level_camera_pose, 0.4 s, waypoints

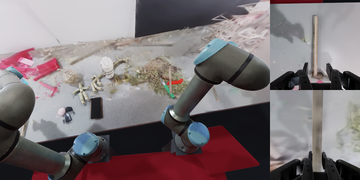R 561 936 634, 0 100 -2, -100 0 -7, 23. L -796 846 358, -1 100 1, -99 0 -14, 47. Camera 982, -1 87 49, 100 2 0
R640734409500600498400500493023 L301712340499600501401500486047

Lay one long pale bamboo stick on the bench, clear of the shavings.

R640741408500600498400500493043
